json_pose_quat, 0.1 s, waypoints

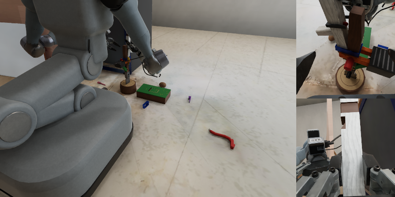R 458 21 399, 19 85 49, 98 -11 -19, 24. L 407 69 346, 21 -83 -52, -97 -26 2, 101. Camera -670 -640 755, 76 33 -56, 40 -92 0
{"right": {"position": [0.458, 0.021, 0.399], "rotation": [0.608, -0.428, -0.271, -0.611], "gripper": 0.024}, "left": {"position": [0.407, 0.069, 0.346], "rotation": [0.309, 0.694, -0.526, 0.383], "gripper": 0.101}}

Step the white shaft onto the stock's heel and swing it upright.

{"right": {"position": [0.460, 0.021, 0.391], "rotation": [0.612, -0.433, -0.265, -0.607], "gripper": 0.000}, "left": {"position": [0.407, 0.069, 0.345]}}
